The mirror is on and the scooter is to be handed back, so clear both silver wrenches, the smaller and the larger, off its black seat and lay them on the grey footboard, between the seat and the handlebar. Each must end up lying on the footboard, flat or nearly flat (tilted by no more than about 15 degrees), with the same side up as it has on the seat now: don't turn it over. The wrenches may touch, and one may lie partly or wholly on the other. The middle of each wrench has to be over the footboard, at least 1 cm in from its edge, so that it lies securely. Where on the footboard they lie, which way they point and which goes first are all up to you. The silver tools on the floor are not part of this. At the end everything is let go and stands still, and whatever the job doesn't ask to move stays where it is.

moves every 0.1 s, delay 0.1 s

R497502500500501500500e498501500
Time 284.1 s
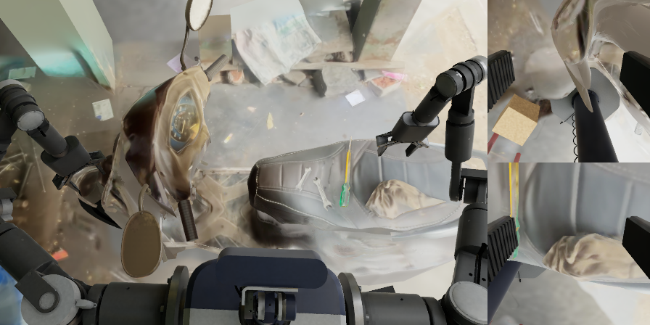C566 R611756371500600500600500499074e644735336 L395755348500600501578499563074e338714312

R491509501500504498500e492505501
R480516502501506496500e483508503
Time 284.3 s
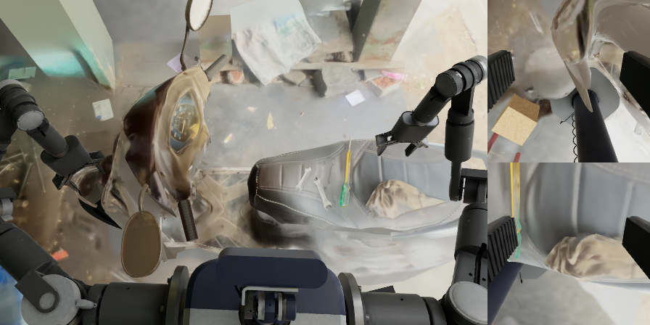C566 R610757371500600501600500497074e643735337 L395755348500600501578499563074e338714312

R469523502502508494500e475512504
R460528502503510493500e468514503
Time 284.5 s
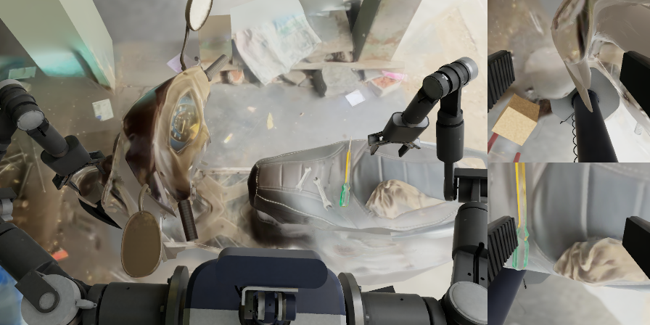C566 R605760372503600502600497491074e640737338 L395755348500600501578499563074e338714312

R453530500504511493500e463516503
R447530498507511494500e459516501
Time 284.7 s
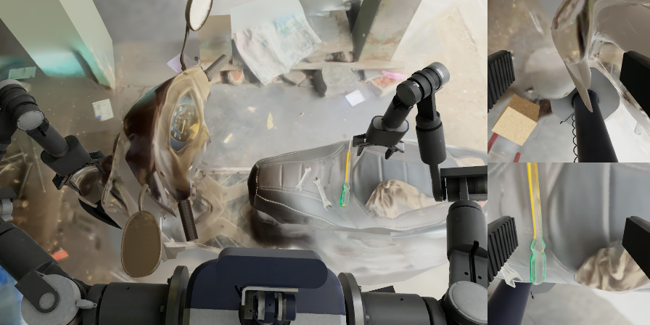C566 R594767374510599505597491478074e631740339 L395755348500600501578499563074e338714312

R443528496509510495500e457517499
R442526493510509496500e457516497
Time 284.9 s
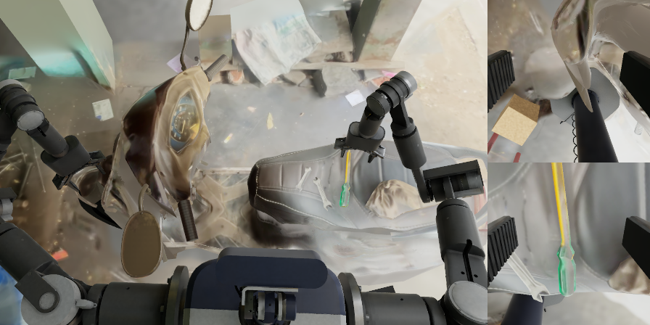C566 R582773374515598511594490469074e623743339 L395755348500600501578499563074e338714312

R443522491511509498500e458514495
R446518490511507500500e461512494
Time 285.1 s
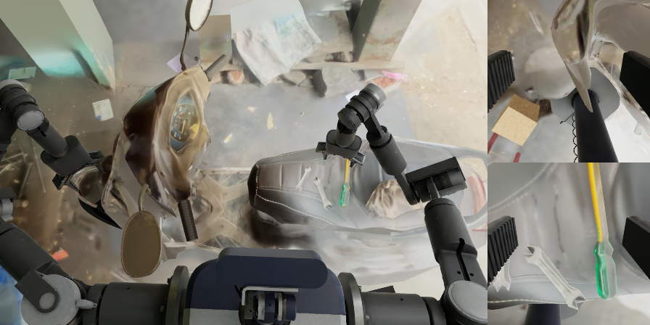C566 R573776374517597517592491462074e616745339 L395755348500600501578499563074e338714312

R450514490511506501500e466510494
R458510490510505502500e471507494
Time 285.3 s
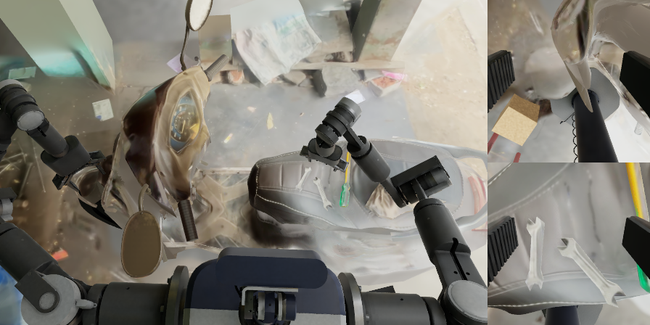C566 R560780372518595526589496454074e607748338 L395755348500600501578499563074e338714312

R468506491507503502500e478506495
R482504493504501501500e486504496
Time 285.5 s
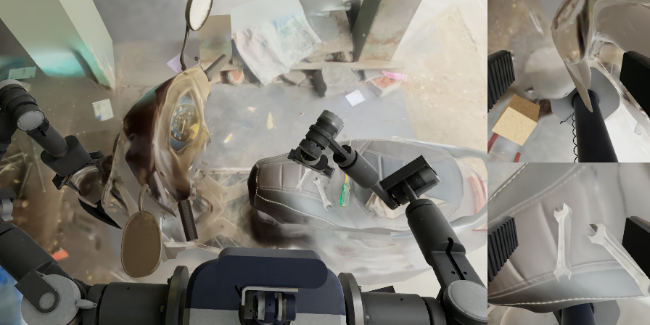C566 R554781371517594530588499452074e603749337 L395755348500600501578499563074e338714312

R494503496e494502498
R500502498
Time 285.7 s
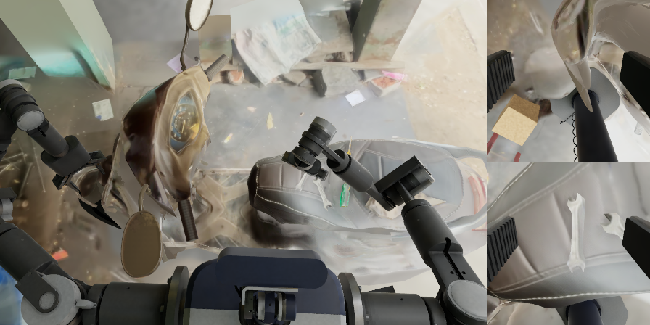C566 R551781370516593532588501452074e601749337 L395755348500600501578499563074e338714312

R502501500
R502501500
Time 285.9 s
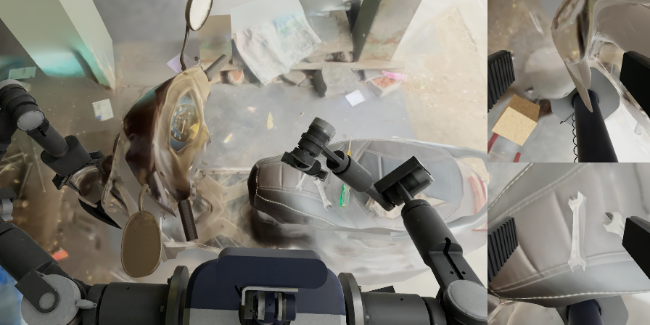C566 R551781370516593532588501452074e601750336 L395755348500600501578499563074e338714312

R502501499
R501501499
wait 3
R500515497500501498500e503505497
R501543490500502497500e509514492
R502550487500502496500e512517490
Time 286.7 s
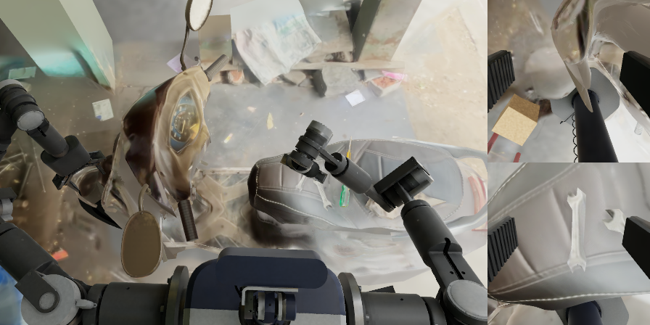C566 R550789369518593533587501450074e602752335 L395755348500600501578499563074e338714312

R504528491499500497500e507510494
R502507497
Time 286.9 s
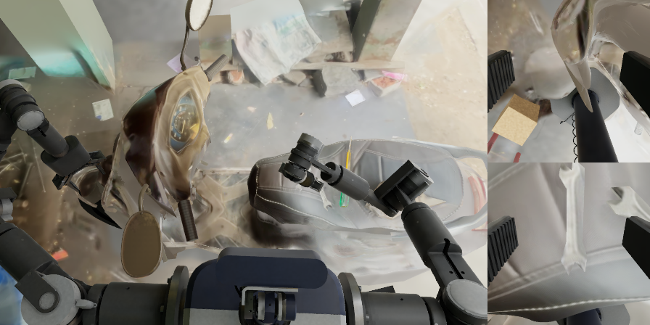C566 R551796366521592532587497450074e603754334 L395755348500600501578499563074e338714312

hold
hold
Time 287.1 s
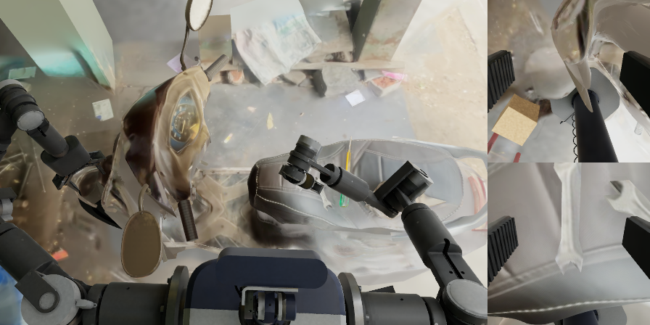C566 R551796366521592532587497450074e604755333 L395755348500600501578499563074e338714312

hold
R500501500500500500465
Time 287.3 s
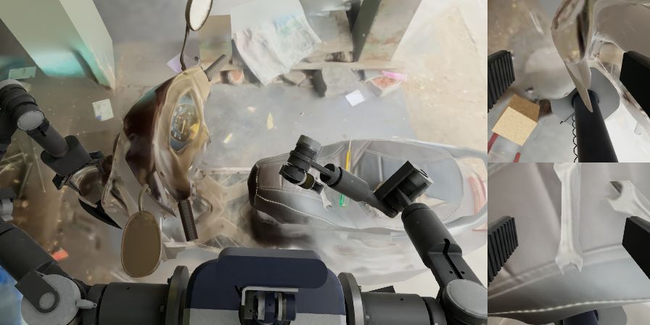C566 R551796366521592532587497450074e604755333 L395755348500600501578499563074e338714312

R500502500500500500465
R500503500500500500474
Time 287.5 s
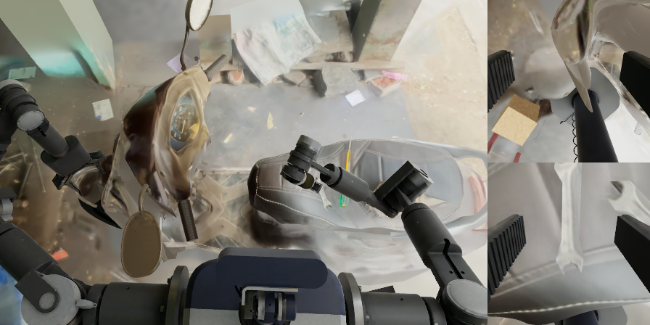C566 R551796366521592532587497450045e604755333 L395755348500600501578499563074e338714312

R500503500500500500494
R500503500500500500505
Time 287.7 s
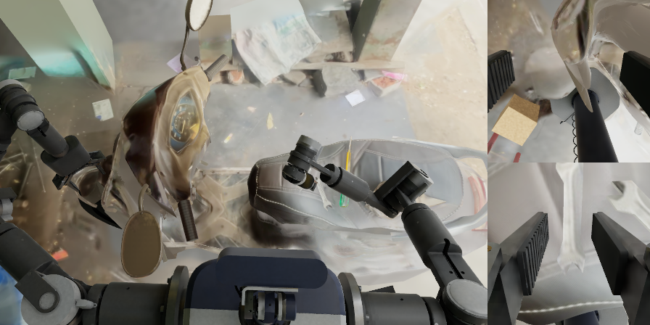C566 R551797366521593532587498450035e604755333 L395755348500600501578499563074e338714312

R500503500e504494504
R500503499e505493505
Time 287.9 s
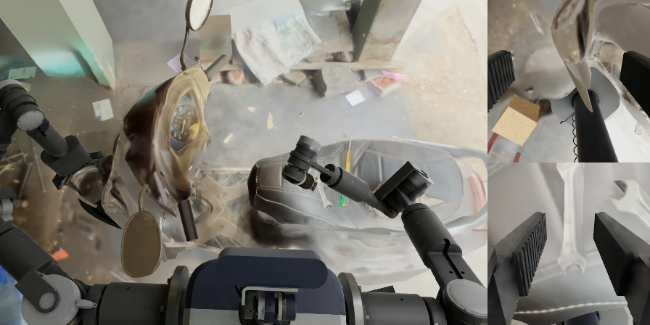C566 R550797366520593532587498450036e604754334 L395755348500600501578499563074e338714312

hold
R500500500
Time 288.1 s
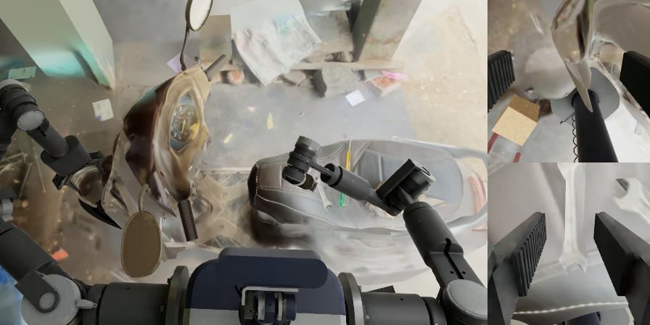C566 R550797366520592532587498450037e605754334 L395755348500600501578499563074e338714312

hold
R500499500
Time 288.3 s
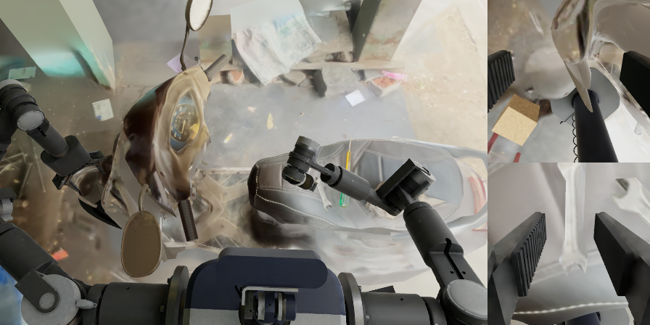C566 R550797366520592532587498450037e605753334 L395755348500600501578499563074e338714312

R500499499
R500498499
hold
R500499500500500500495
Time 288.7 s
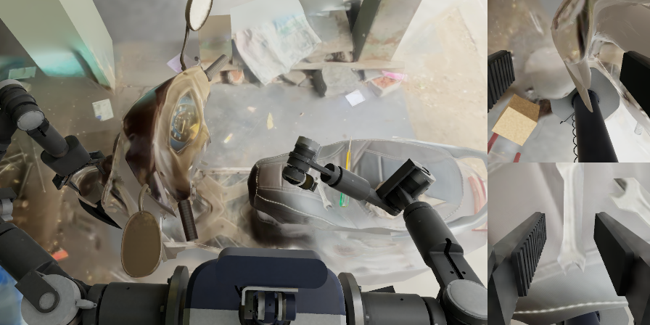C566 R551797366521592532587498450037e605753334 L395755348500600501578499563074e338714312

R500499500500500500495
R500499500500500500495
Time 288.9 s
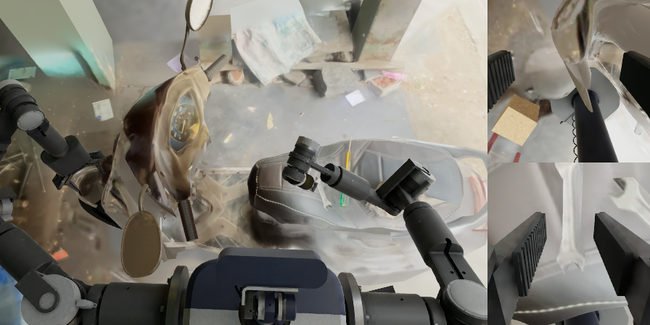C566 R551797366521592532587497450033e605753334 L395755348500600501578499563074e338714312

R499499500500500500492
R499500500500500500495
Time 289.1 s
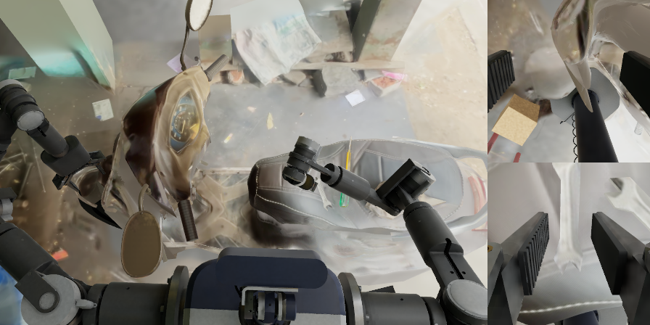C566 R551797366521592532587497450031e605753334 L395755348500600501578499563074e338714312

R500500500500500500492
R500500500500500500492
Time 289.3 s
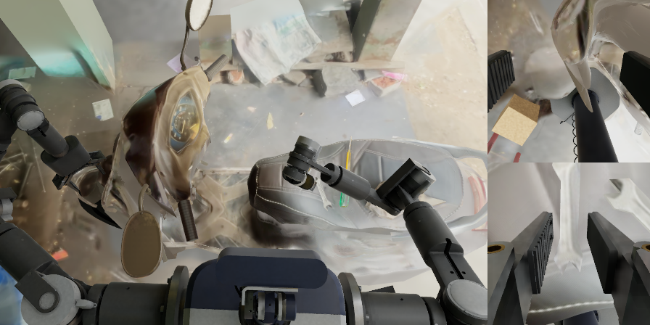C566 R551797366521592532587497450026e605753335 L395755348500600501578499563074e338714312

R500500500500500500495
R500500500500500500492
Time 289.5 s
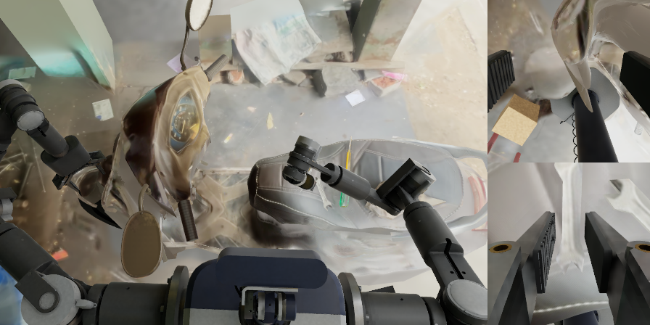C566 R551797366521592532587497450022e605753335 L395755348500600501578499563074e338714312

R500490500500500500495
R500480500500500500495
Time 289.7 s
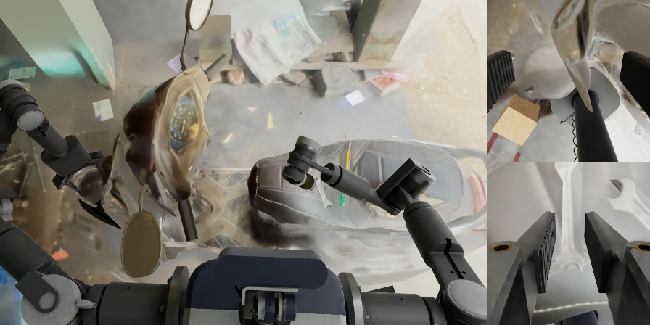C566 R551796366522592531587497450022e605752335 L395755348500600501578499563074e338714312

R486469494500494501495
R472463486500488502506
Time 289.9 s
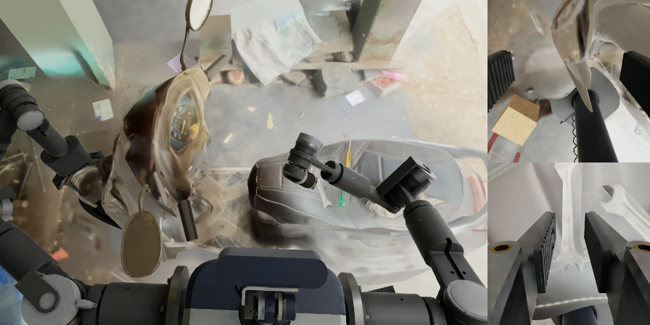C566 R551792365521593531587496451022e603751336 L395755348500600501578499563074e338714312

R462462481501484502500
R458465479501482502500e473470509
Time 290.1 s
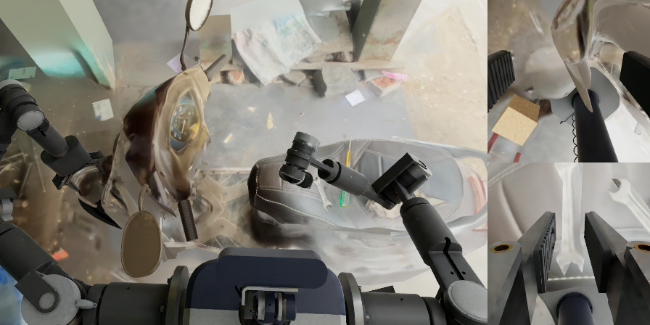C566 R542783361516593534593498463022e597745338 L395755348500600501578499563074e338714312

R456467477500482502500e473468508
R458466478500482501500
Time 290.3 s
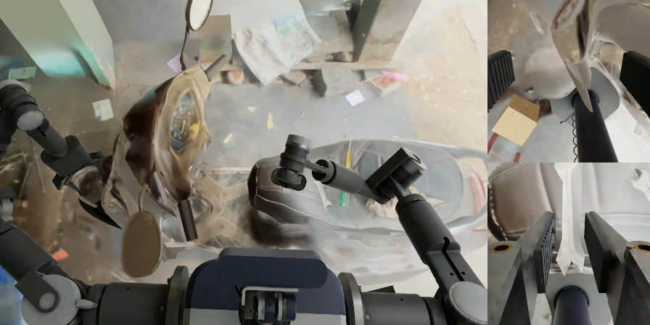C566 R533776356509593535597499476022e591739339 L395755348500600501578499563074e338714312

R474479487500490501500
R491493496
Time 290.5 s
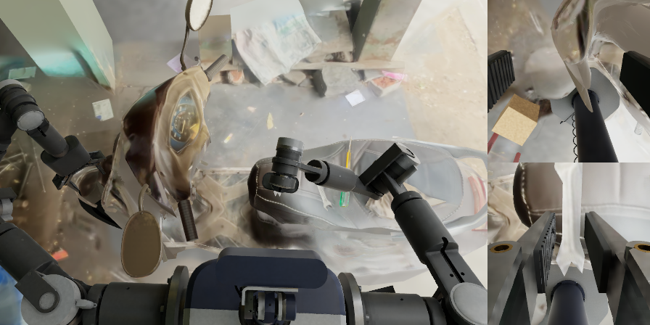C566 R527772353506593535599500484022e588736340 L395755348500600501578499563074e338714312

hold
hold
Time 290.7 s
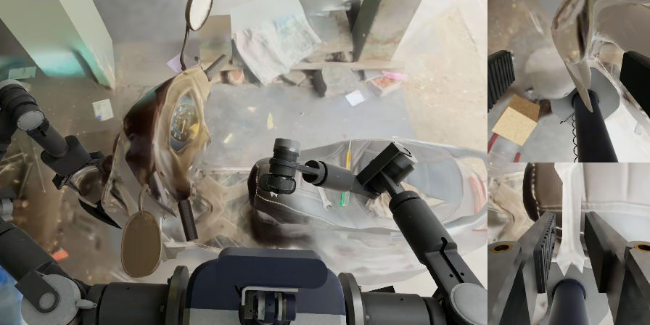C566 R526771352505593536599500485022e586735340 L395755348500600501578499563074e338714312

R497503500500498500500e500503499
R488514498499494500500e498511495
R476528494498488500500e494522489
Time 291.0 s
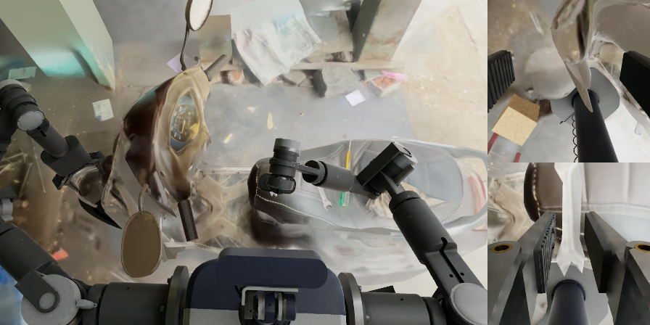C566 R525772353504593536599500487022e586736340 L395755348500600501578499563074e338714312

R466539489497484500500e491531483
R459546484497480500500e488536478
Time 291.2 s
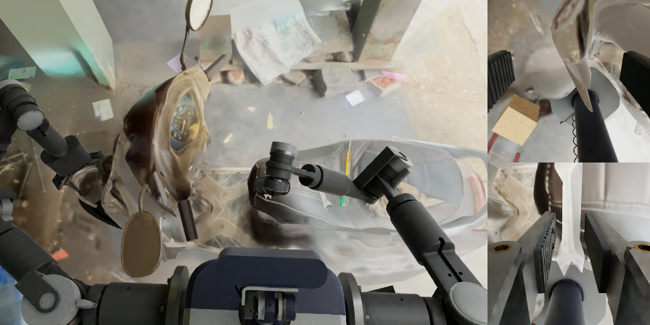C566 R519778353500594535600500498022e585741337 L395755348500600501578499563074e338714312

R455550480497478500500e488539473
R454551476498477500500e487540470
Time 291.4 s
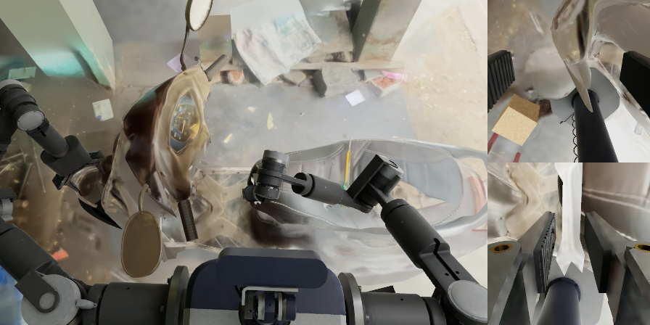C566 R510788350495594534599500514022e582748333 L395755348500600501578499563074e338714312

R455548473500477501500e487537468
R458542472501478501500e489533469
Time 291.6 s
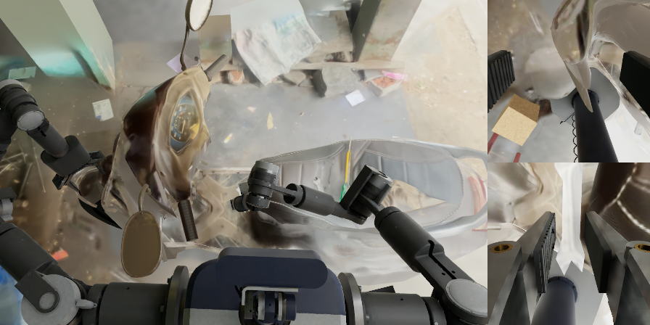C566 R497800346487594532594501535022e579758325 L395755348500600501578499563074e338714312

R465535474501481500500e489526471
R473525479501486500500e491519477
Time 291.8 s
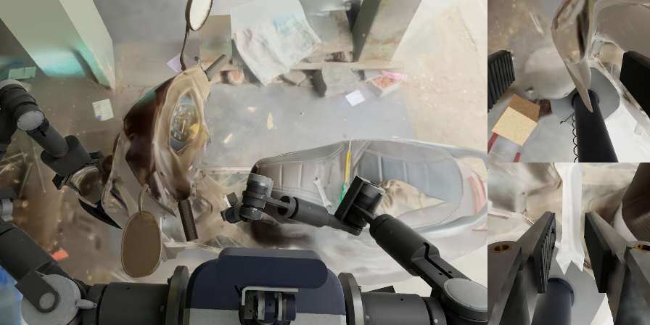C566 R491806342483593532589500546022e577762321 L395755348500600501578499563074e338714312

R484515485500492500500e495512486
R494506493500497500500e498505494
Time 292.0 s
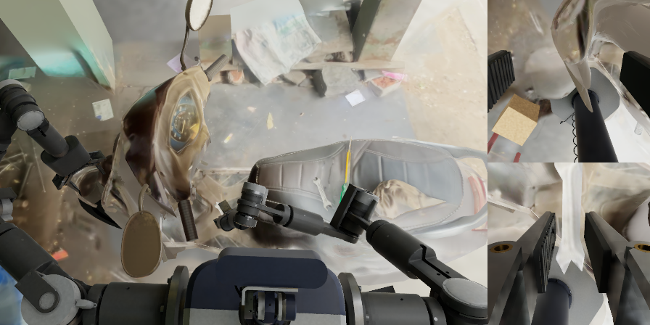C566 R486811338480593531584500554022e575766317 L395755348500600501578499563074e338714312

R498502498
hold
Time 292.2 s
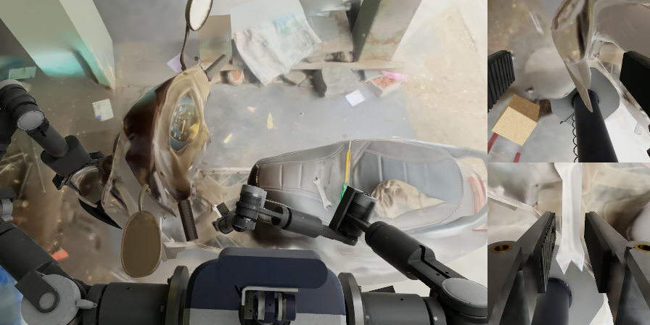C566 R485811338480593531584500554022e575767316 L395755348500600501578499563074e338714312

hold
hold
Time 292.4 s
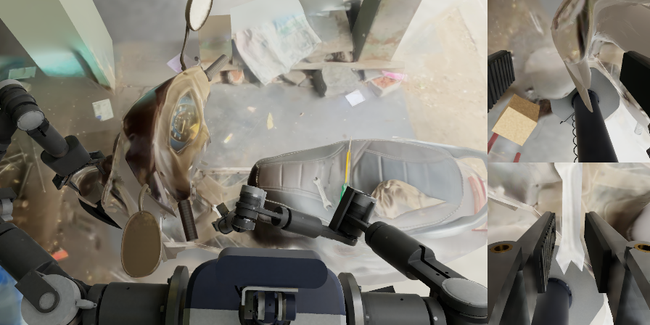C566 R485811338480593531584500554022e575767316 L395755348500600501578499563074e338714312

hold
R499502501e501501499
R494508505499501502500e502504497
R487517510499501503500e502507494
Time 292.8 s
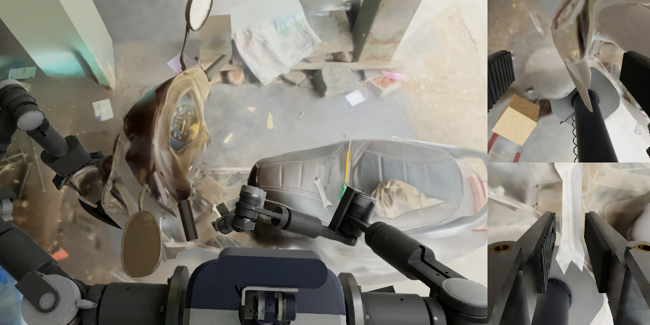C566 R484812338480593531584500555022e575767315 L395755348500600501578499563074e338714312

R484528515499502504500e502510490
R482537519499502504500e503513487
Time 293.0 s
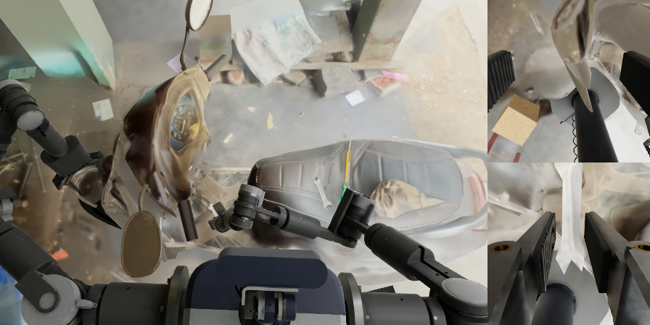C566 R480815341477592531584503554022e575768314 L395755348500600501578499563074e338714312

R484546521499502504500e503515484
R486554522500503504500e504517482
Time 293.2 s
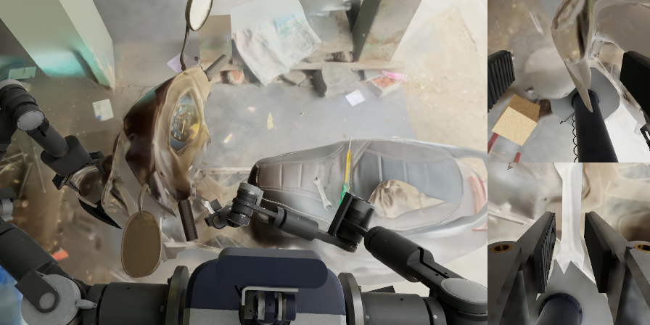C566 R475825347473591531584507553022e575772310 L395755348500600501578499563074e338714312

R490562521501502504500e504517479
R495569516501501503500e504518478
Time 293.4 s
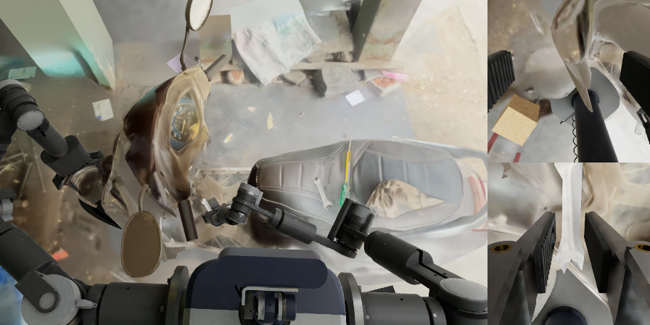C566 R472837352470589533585509552022e576775306 L395755348500600501578499563074e338714312

R502574511501501502500e504517476
R506575504502499501500e503516476
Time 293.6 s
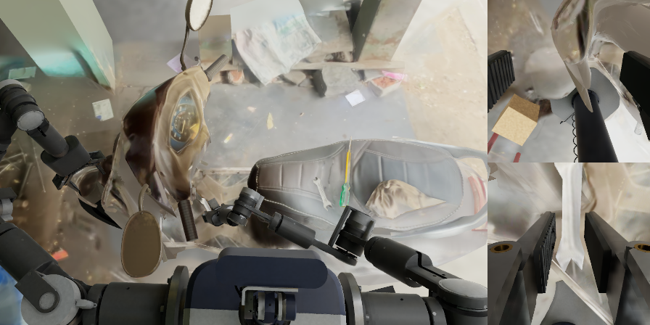C566 R471848355468588535585510552022e576778303 L395755348500600501578499563074e338714312

R510576497502498500500e503515475
R514573489501497500500e503514476
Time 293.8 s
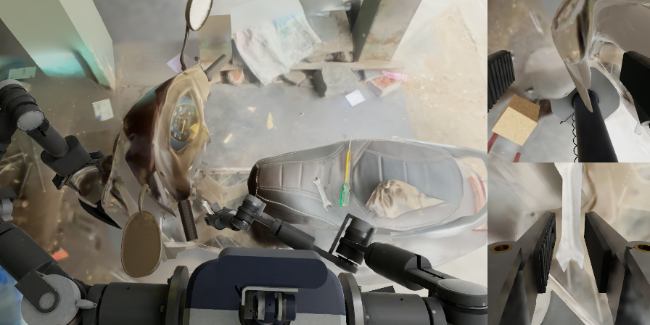C566 R472867357467587537584509554022e577782297 L395755348500600501578499563074e338714312

R516568482501496500500e503513477
R517562477501496499500e503511479
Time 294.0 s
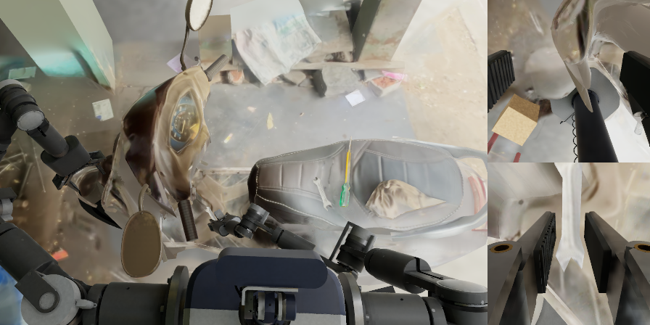C566 R475881354465586537582509557022e577784292 L395755348500600501578499563074e338714312

R516553475500496499500e502509481
R513542476500496500500e502507485
